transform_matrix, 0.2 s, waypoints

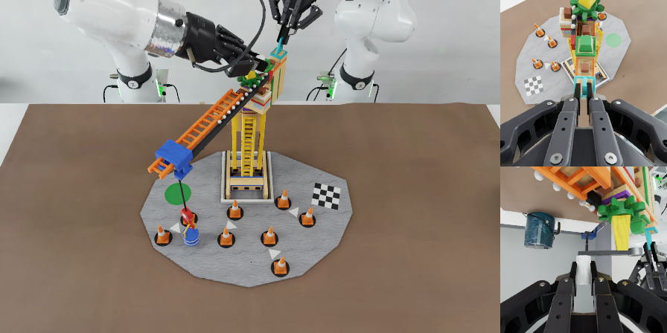R 487 2 453, -19 84 -50, -97 -24 -3, 17. L 331 67 401, 49 -30 -82, -54 -84 -1, 10. Camera 1055 -45 890, -59 4 -81, 3 100 3
right matrix: 0.144 -0.970 -0.194 0.487 -0.480 -0.240 0.844 0.002 -0.865 -0.028 -0.501 0.453; gripper: 0.017
left matrix: 0.690 -0.535 0.487 0.331 -0.443 -0.845 -0.300 0.067 0.572 -0.009 -0.820 0.401; gripper: 0.010

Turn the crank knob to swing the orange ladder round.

right matrix: 0.110 -0.972 -0.206 0.452 -0.486 -0.234 0.842 0.029 -0.867 0.007 -0.499 0.451; gripper: 0.007
left matrix: 0.690 -0.535 0.487 0.331 -0.443 -0.845 -0.300 0.068 0.572 -0.009 -0.820 0.401
